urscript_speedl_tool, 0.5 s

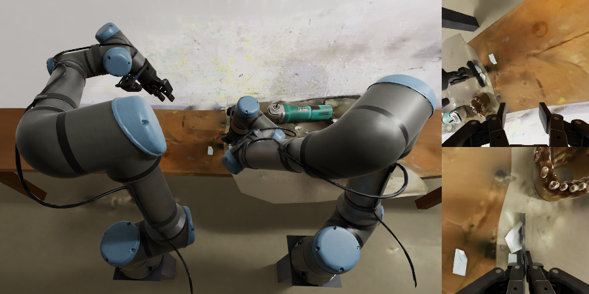R 44 932 591, -10 98 17, 99 9 7, 6. L -225 749 691, 42 90 -7, -82 41 40, 51. Camera 953, -1 85 53, 100 1 0

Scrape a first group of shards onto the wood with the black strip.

speedl(in_tool([0.001, -0.059, 0.004, -0.01, 0.02, 0.11]), a=5) # right
rq_move(249) # right
speedl(in_tool([0.000, 0.000, 0.000, 0.00, 0.00, 0.00]), a=5) # left
rq_move(108) # left
